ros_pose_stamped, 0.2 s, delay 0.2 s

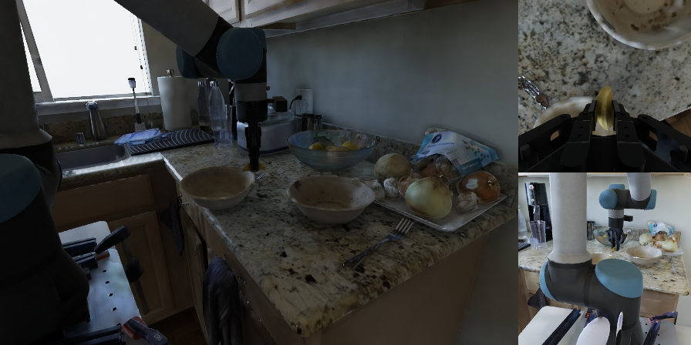R 475 82 118, 0 0 -100, -53 -85 0, 18. Camera 108 -482 350, 52 77 -36, 82 -57 -4
pose: {position: {x: 0.4753, y: 0.0816, z: 0.1178}, orientation: {x: 0.961, y: -0.276, z: -0.002, w: 0.001}}
gripper: {position: 0.0180}

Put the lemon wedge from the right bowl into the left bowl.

pose: {position: {x: 0.4567, y: 0.1034, z: 0.1183}, orientation: {x: 0.969, y: -0.246, z: -0.001, w: 0.001}}
gripper: {position: 0.0178}
